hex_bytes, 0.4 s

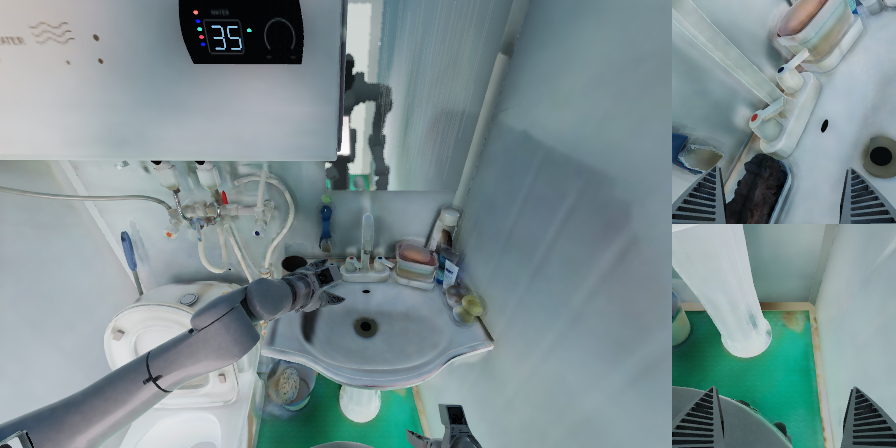R 264 847 256, 1 87 49, 100 -1 -1, 119. L -8 527 517, 39 57 72, 41 59 -69, 111. Base. Camera 744, 0 54 84, 100 0 0

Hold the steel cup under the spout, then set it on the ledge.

8008008008008008000207287686E690A9DD36C11D800800800
